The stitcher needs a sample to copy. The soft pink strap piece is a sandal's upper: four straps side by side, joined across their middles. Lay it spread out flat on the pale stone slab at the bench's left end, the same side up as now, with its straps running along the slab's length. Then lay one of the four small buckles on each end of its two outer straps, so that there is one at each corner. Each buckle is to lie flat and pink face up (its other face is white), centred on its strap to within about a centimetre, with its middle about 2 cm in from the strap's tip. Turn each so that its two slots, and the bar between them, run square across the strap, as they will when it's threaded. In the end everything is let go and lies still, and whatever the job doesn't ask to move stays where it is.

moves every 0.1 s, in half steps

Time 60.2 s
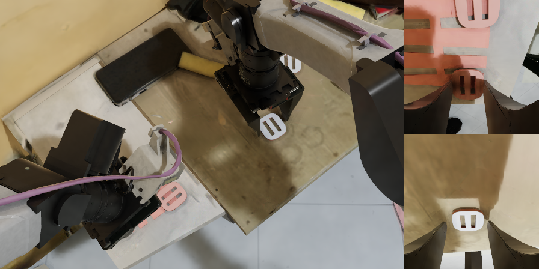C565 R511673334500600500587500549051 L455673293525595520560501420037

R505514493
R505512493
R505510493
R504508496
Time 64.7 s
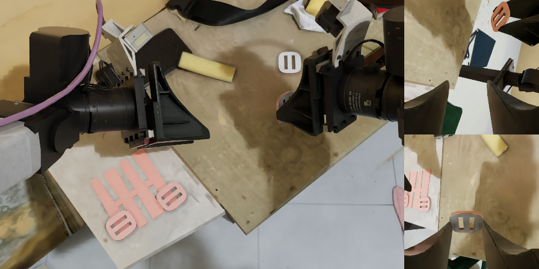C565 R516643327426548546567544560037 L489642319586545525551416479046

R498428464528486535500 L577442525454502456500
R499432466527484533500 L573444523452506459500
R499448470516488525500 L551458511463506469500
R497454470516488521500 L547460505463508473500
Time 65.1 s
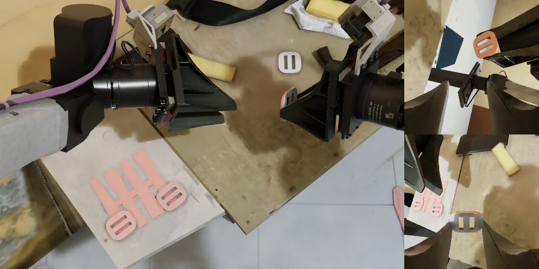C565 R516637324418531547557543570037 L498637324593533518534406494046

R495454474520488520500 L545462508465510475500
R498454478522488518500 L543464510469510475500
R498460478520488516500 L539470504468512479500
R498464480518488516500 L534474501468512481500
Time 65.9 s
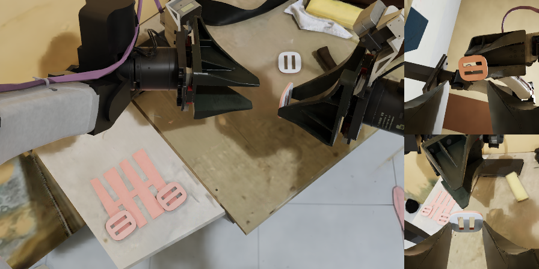C565 R515630322410510543544533584037 L506631327598518506517403516046

R495484490517490510500 L524482498477516486500
R495486488517488510500 L526486495470520485500
R497492486509492507500 L519488492475516490500
R501494486501496506500 L513490491481512494500
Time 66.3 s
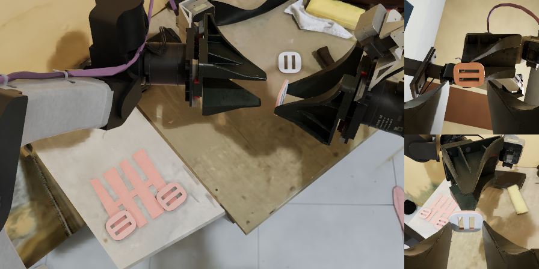C565 R513629322408503539539526589037 L509630328599512498512404525046

R503490490 L507488493490508497500
R503488492 L508492495496506498500
R503488492 L508494497
R503488494 L508494497
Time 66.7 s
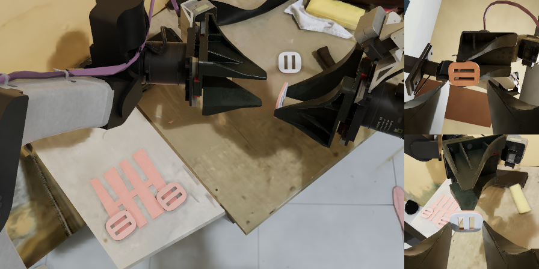C565 R513630322408502539538527588037 L509629327599511497511404527046

R503486494 L508496497
R504486496 L504500498
R502488496
R500492498
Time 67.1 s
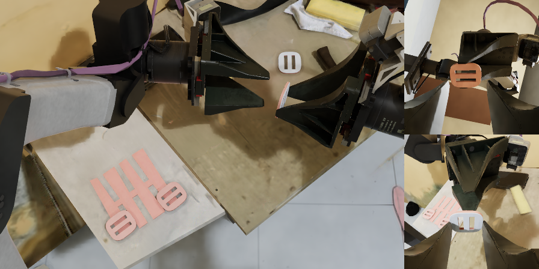C565 R514628321408501539538528588037 L510629327599511495512404527046

hold
hold
hold
hold
L510502495500500500508
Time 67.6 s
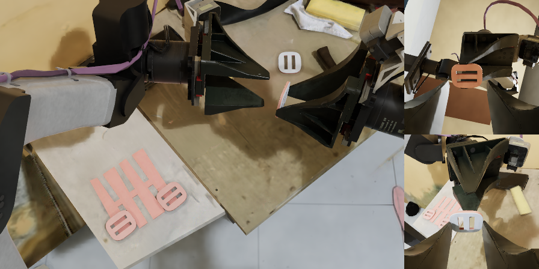C565 R514628321408501539538527589037 L510629327599511495512404527047

L515502490498500500508
L519502488498498500505
L517504492
L516508494496494502500
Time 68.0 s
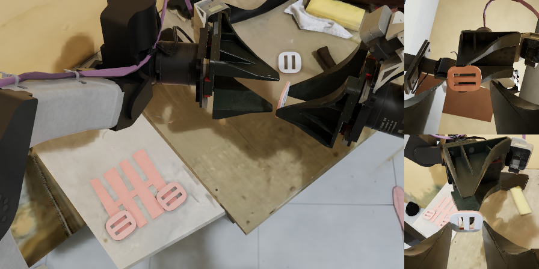C565 R514628321408501539538527589037 L513628325599510493511404526053

L513510493496494502500
L513512491496494502500
L509512493496494504500
L505514493494494505500
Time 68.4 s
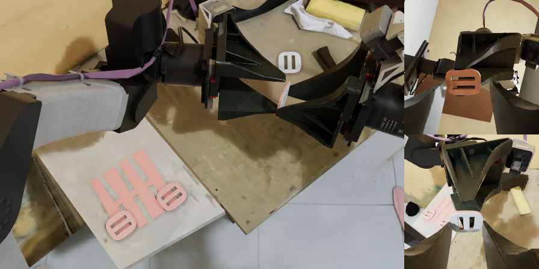C565 R514628321408501539538527588037 L514627324599510493511404527053

L505514493496494504500
L503512494498496502500
L503512494
L503512494498496502500
L503512492
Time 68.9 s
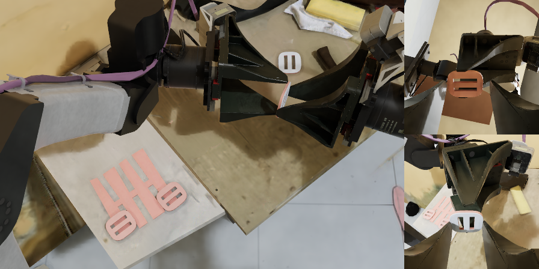C565 R514628321408501539538528588037 L515629324599511494512405528053

L502508496
L494500503
L494496505
L494496503
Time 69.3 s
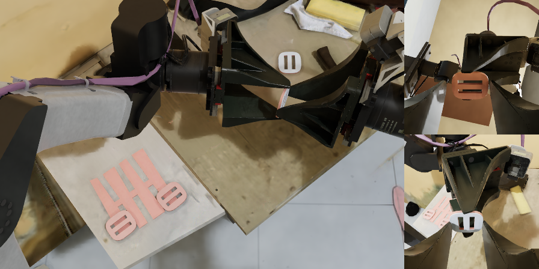C565 R514628321408501539538528588037 L516630323599511495512405528053

L496496500
L498496500
L498496500
L498496500
L498496500
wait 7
L498498498500500500482
L500498498500500500482
L500498498500500500489
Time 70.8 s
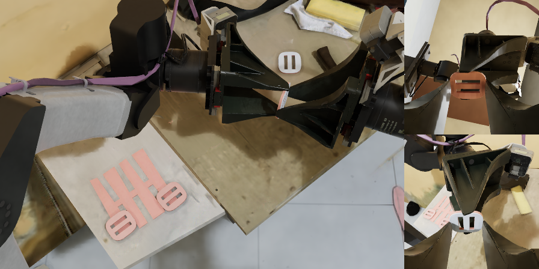C565 R514628321408501539537528589037 L516629323599511495512405528041

L500502500500500500494
L500502500500500500494
L500502500500500500495
R502500502500500500518 L500502500500500500505
R502500502500500500518
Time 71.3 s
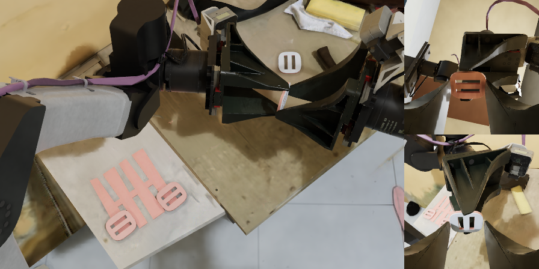C565 R514628321408501539537528589048 L516629323599511495512405528041

R500500500500500500512
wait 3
R512500497
R521500492
R525502489499496490500 L486502505498498504500
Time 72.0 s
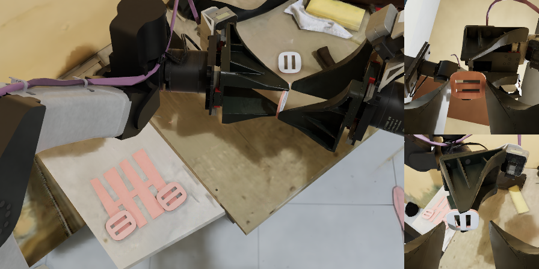C565 R516628321408502540539529588054 L515629323599511495512405529041

R523504486498492482500 L475502511499498506500
R518498494508488477500 L469500511504494516500
R515484509522486476500 L471492509512494523500
R514490517524484474500 L471486513525492530500
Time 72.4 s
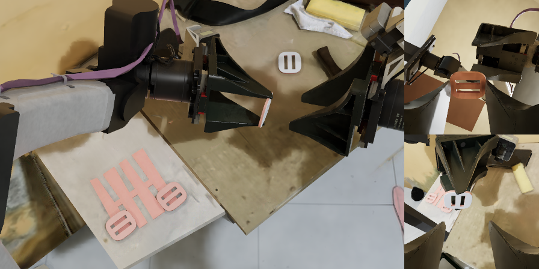C565 R518632319408517534538534586054 L510634322597524495524413543041

R514494523526484473500 L468484525537490533500
R513498533527482471500 L461494530540488538500
R512510541523480468500 L453506531538488542500
R511522551523480466500 L447514529535488547500
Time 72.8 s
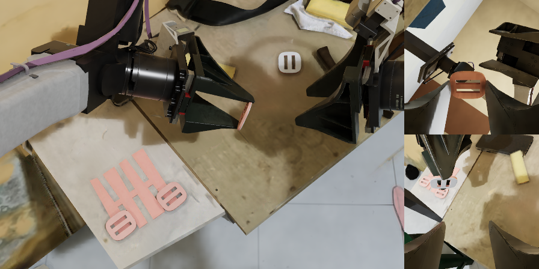C565 R520633323409531526535528589054 L502635322589545501540419542041

R510524563525480463500 L442518528533488549500
R507532570522480462500 L438522526531488551500
R505536574522480462500 L434526525527486552500
R501540574520480460500 L428528525523486554500
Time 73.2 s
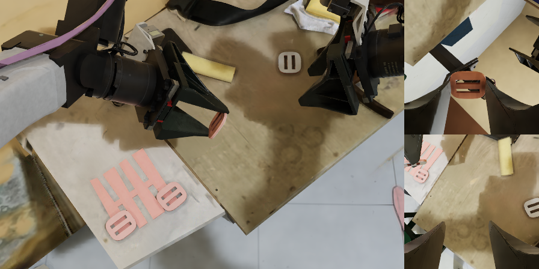C565 R522638333414548519532519593054 L492641321575565509557429540041

R501544572516480460500 L426530521521486554500
R499546574514480460500 L424532520519486554500
R499548574512480461500 L423534518518486557500
R499548570510482461500 L421538512514484557500
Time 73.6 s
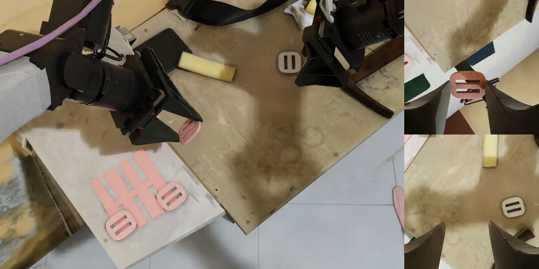C565 R521644344424564513526512596054 L482646322555581517571443541041

R499548568508482461500 L420542508510484557500
R498548564508482459500 L422544502508484560500
R498548562506482459500 L423546497506482560500
R499546554504482459500 L429544497504482560500
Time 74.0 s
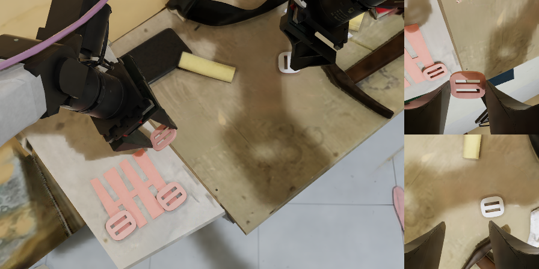C565 R520651354437578507520506598054 L471652322531592523580462546041

R501546552504482459500 L435540494504482560500
R502542544504482459500 L443534496504482560500
R504540538504482459500 L447530495504480560500
R505534528502482460500 L456526498504478560500
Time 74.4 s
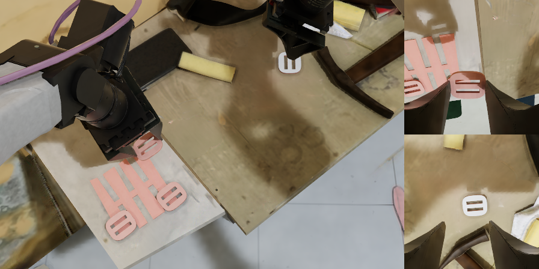C565 R520655361454589503512503599054 L465657320504597525584483552041

R506532520502482460500 L460524502504478562500
R505538514503486472500 L471530509504482546500
R505544508502490484500 L480524522509486529500
R508542499499494490500 L488520523510492517500
